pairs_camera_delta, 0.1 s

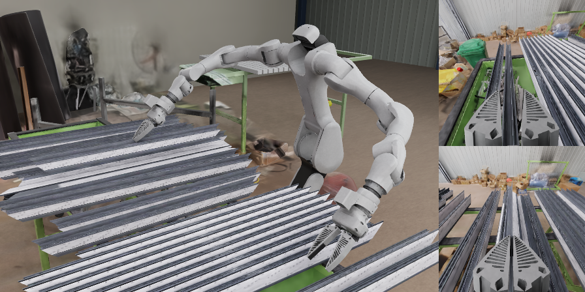R -388 -35 2077, -64 76 -14, -53 -30 79, 4. L 283 320 1247, -63 75 -17, -51 -24 82, 63. Camera 955, 0 -94 -34

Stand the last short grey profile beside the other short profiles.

R: position x=+38 y=+27 z=-58 rotation rx=-0.3 ry=-0.3 rz=-0.9 grip=-4 | L: position x=+0 y=+0 z=+0 rotation rx=+0.1 ry=+0.0 rz=-0.1 grip=+1
